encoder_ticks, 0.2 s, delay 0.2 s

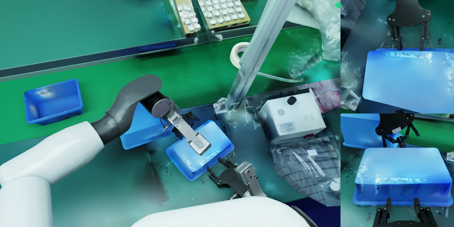R joints -53 23 -5 -118 8 -4 6, 270 -166 21, 83 38 -41, 42 -91 0, 43. L joints -69 12 89 -72 5 -6 -59, 404 -110 56, -7 -44 -90, -47 81 -36, 0. Camera 107 28 833, 43 -10 -90, -22 -97 0
1443,2313,1993,701,2140,2006,2121,43,1266,2185,3064,1225,2100,1983,1372,0

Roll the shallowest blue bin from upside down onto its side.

1444,2313,1993,701,2140,2006,2121,44,1270,2187,3067,1207,2101,2001,1375,0
